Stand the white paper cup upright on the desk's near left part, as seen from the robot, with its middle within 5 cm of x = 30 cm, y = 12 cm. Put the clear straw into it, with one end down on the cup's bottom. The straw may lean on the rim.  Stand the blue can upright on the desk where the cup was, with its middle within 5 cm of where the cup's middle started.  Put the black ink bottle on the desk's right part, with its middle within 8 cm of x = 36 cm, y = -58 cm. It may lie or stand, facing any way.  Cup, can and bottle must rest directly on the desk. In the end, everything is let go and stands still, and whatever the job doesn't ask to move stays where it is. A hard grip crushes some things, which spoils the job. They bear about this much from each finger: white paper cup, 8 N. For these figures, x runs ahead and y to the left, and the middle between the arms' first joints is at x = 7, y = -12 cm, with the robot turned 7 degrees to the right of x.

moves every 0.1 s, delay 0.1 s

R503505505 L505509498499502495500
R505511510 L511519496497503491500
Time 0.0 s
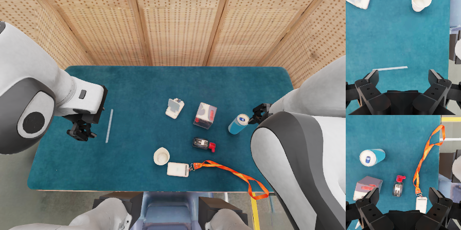C568 R564613279501600498495498400085e555529163 L438613291499600499491499400085e430528174

R508517516 L518532493495505484500
R511523519 L524542492494507480500
R511522516499501500500 L520539494495506483500
R514526519 L522541494494507482500
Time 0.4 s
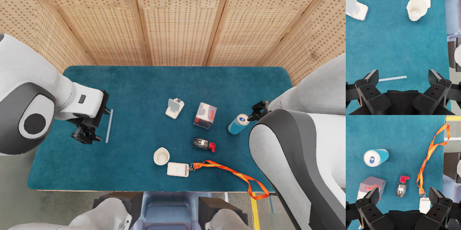C568 R564616283501600500495500400085e556527165 L442619289511599496487497401085e428527175

R516528522 L524542494494507480500
R515524519 L521534495495506483500
R516526521 L521538495494506483500
R517527523498500499500 L523540494494507481500
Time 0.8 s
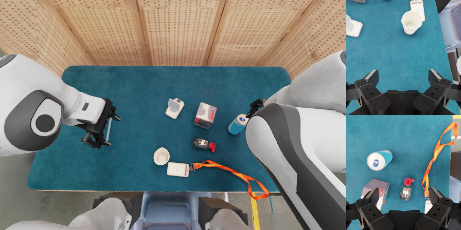C568 R567623288500600501493501400085e556524174 L448630287529595489479495402085e424525182

R516522521 L520534496495506484500
R517524523 L520539495494506484500
R518525525 L522542495494507482500
R517522522498500499500 L519536496495506485500
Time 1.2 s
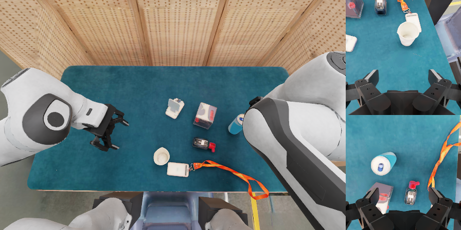C568 R569628293500600501492501400085e557522181 L453638285543589483473495404085e423523191

R517523522 L518540496494506484500
R518525523 L520542495494506483500
R516521520 L516535498495505486500
R515522520 L516539498494506485500
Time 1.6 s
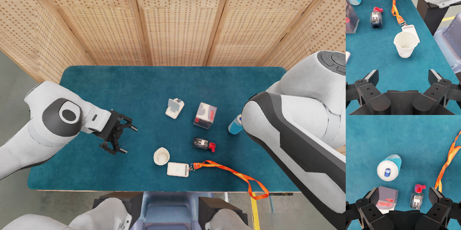C568 R572634299500600500491500400085e558521191 L460649281558578476466496406085e424521207

R515521520499499499500 L518540499494507484500
R514518517 L516534499494506486500
R513516514 L514535499494506487500
R511514512 L513531500494506487500
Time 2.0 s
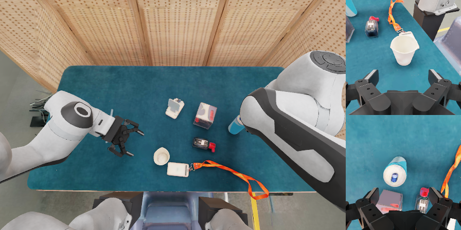C568 R574637303500600500491500400085e559520197 L464657280566569470461497408085e429522222

R510512511 L513528500495505487500
R509511509 L511525501496505489500
R508509507 L508519502497503492500
R508509507 L508516502497503493500
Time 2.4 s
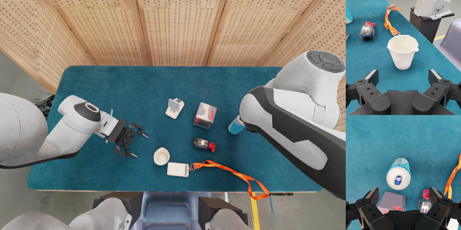C568 R575639305500600500491500400085e559520201 L467665279571560464456498410085e435526237

R508509507 L509513502498502493500
R509509507 L509512501498502493500
R509509507 L509513500498502493500
R508509506 L507512500498501494500
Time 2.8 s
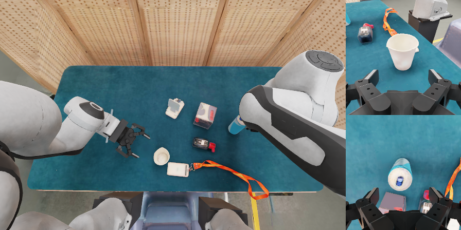C568 R576640306500600500491500400085e559520202 L469667278573556461454498411085e438529244

R508510507 L507512501498501494500
R509510508500500500500 L507512501498501494500
R508510507 L506509502499500494500
R508509506 L504507502499500495500
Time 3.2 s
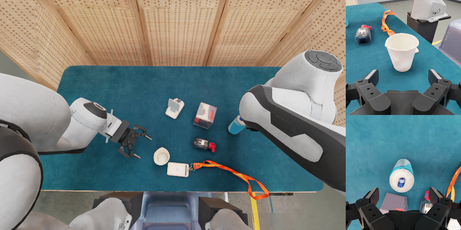C568 R576641306500600500490500400085e560520204 L470669278574554459453499412085e440530247

R506508504 L503505503499499496500
R505506504 L502504503499499496500
R505506504 L502503503500499496500
R505506504 L503503502500499496500
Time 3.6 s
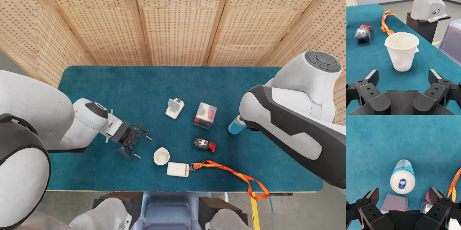C568 R577641307500600501490501400085e560520204 L471670278574553459452499412085e440531249

R505506503 L502504502
R503505503 L501503501
R501503502 L500502501
hold
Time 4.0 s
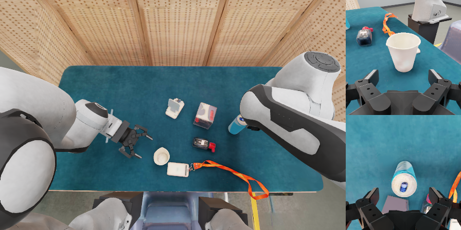C568 R578643308500600500491500400085e560521206 L471671279576550459453500412085e441533251

hold
R499498499
R499498499
R499498499
R499498499
R499498499
R499498498
R499498498
R498509498 L512504493
R497519497 L524510486
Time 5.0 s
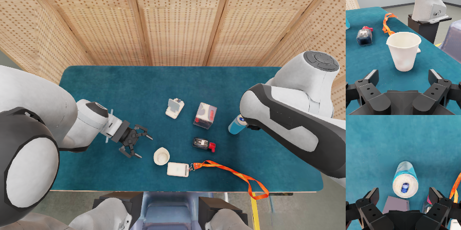C568 R578643308500600500491500400085e560521207 L471671279576550459453500412085e441533252

R497526497 L532516480
R497530497 L531522477
R497529497 L525524478500502503500
R497524498 L517522482500502504500
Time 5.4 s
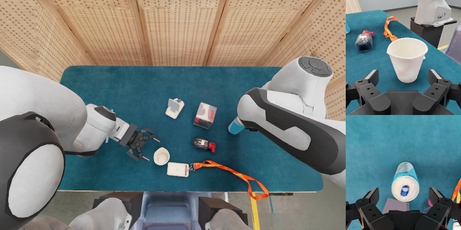C568 R578649308500600500491500400085e560521210 L482674275578548460454501411085e444534252

R497520498 L512521486500501504500
R497518498 L510519489501501504500
R497516498 L508517489501501503500
R497515498 L507516489501501503500
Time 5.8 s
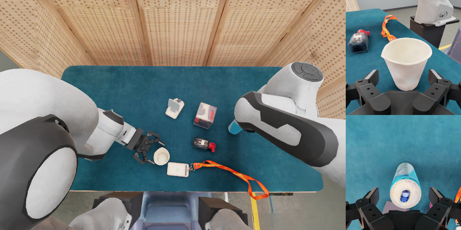C568 R578652308501600500491500400085e561522213 L486676272578548460454501411085e446535253

R497514498 L506515490501501503500
R497512498 L504514491501501504500
R497513497 L503514491501502504500
R497514497 L504514491501502504500
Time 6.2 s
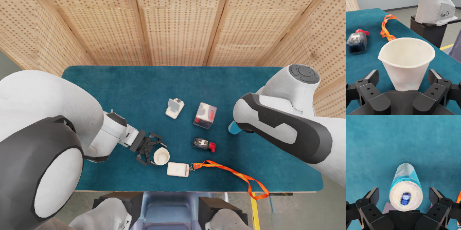C568 R578654308501600500491500400085e561522215 L488678271578548460454501411085e447536254

R496514497 L504514491501502503500
R496512497 L503513492501501503500
R497510497 L500512493500501504500
R497508498 L498511494500501504500
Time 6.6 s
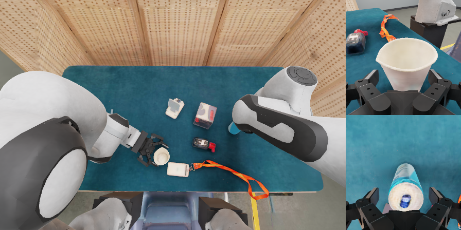C568 R578656308501600500491500400085e561522216 L490679270578548460454501411085e448536254

R496507498 L498510494501501504500
R497506498 L498510494501501504500
R497505498 L499508495500501503500
R498503499 L499506496
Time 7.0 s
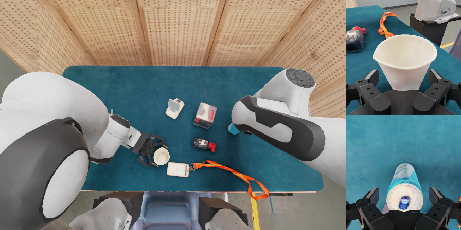C568 R578658307500600500490500400085e561522217 L489681269577550460453500412085e449537255

R498501500 L499503499
L498501501
L499500502
L499499502
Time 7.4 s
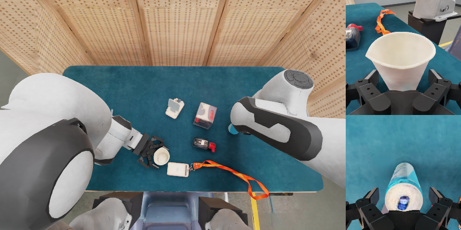C568 R577658307500600500491500400085e561522217 L489682268576550459453499412085e450537255

hold
hold
hold
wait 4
R500499500500500499460 L501499501500500499478
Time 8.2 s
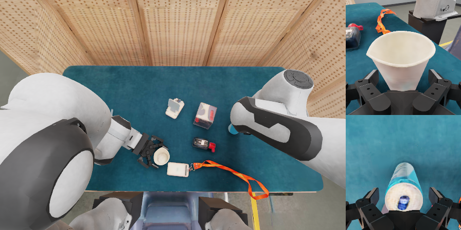C568 R577658307500600500491500400085e561522217 L489682269576551459453499412085e450537255

R500499500500500499460 L501499501500500499478
R500499500500500499460 L501499501500500500480
R500499500500500499460 L500499501500500500494
R501499500499500500460
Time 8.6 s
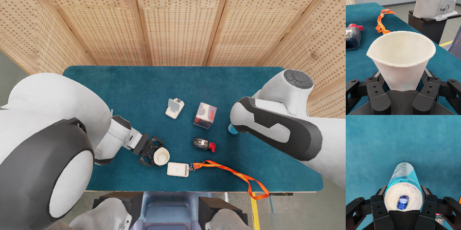C568 R577658307500600500491500400054e561522217 L489682269576551459453500412063e450537255

R501499500499500500460
R501499500500500499460
hold
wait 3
R501488500 L500489499
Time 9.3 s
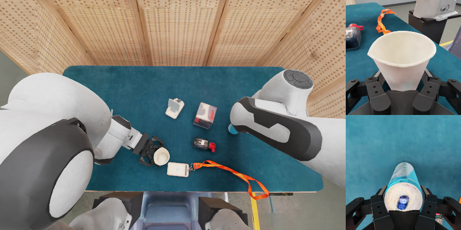C568 R577658307500600500491500400054e561522217 L489682269576551459453500412063e450537255

R501477500 L500480499
R500468500 L500469499
R500460500 L500461498
R500459500 L498458495
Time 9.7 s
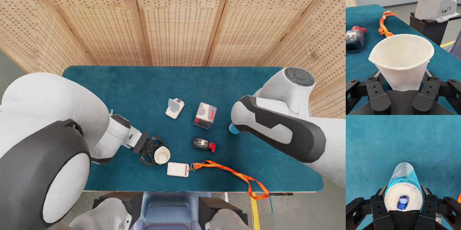C568 R577654308501600499491500400054e561522214 L490678271577550460454501411063e448535252

R500462499 L497458492
R500469498 L496464490
R500475498 L495471489
R500483498 L495480488
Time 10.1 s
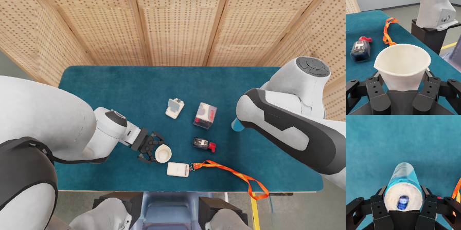C568 R577647308501600500491500400054e560521209 L491670272577550461454501411063e445530245

R500488499 L495488489
R500491499 L494492489
R500491499 L494494490498502502500
R500491499 L494494491498502502500
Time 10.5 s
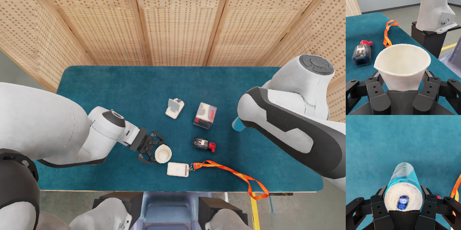C568 R577645308501600500491500400054e560521208 L491667271578550461454502411063e443528242

R500491499 L494494491499502502500
R500492499 L496494493
R500493499 L497494495
R500496499 L498496498
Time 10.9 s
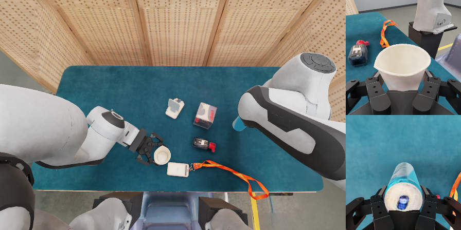C568 R577644308501600500491500400054e560521207 L490667269576550459453500412063e443528241

L499499500
L499501501
R501502500 L499503501
R501502500 L498504502
